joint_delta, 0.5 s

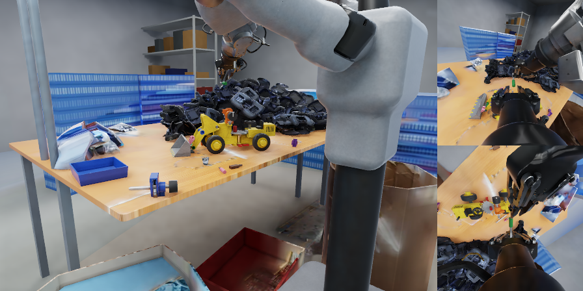R joints 75 71 -89 99 15 -21 -66, 553 -25 284, 56 -8 -83, 54 79 29, 7. L joints 114 29 -94 -130 -129 14 -28, 492 28 300, 67 -57 -48, -56 -81 18, 26. Camera -249 853 295, 67 -71 -23, -73 -68 0

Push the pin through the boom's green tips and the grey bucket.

R500500500500500500500493 L518523498519488477504501
